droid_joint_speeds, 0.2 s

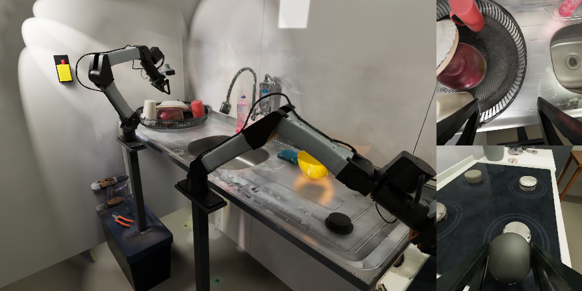R joints -72 142 116 -1 2 1, 201 -969 247, 24 -85 -46, -96 -27 0, 54. L joints 17 61 69 -69 11 19, 243 349 365, 51 -5 -86, -9 -100 0, 72. Camera -460 -996 664, 57 72 -39, 78 -62 0

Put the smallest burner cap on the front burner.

[-0.05, 0.59, 0.98, -0.31, -0.03, -0.02, 0.49, 0.00, 0.00, 0.00, 0.00, 0.00, 0.00, 0.26]
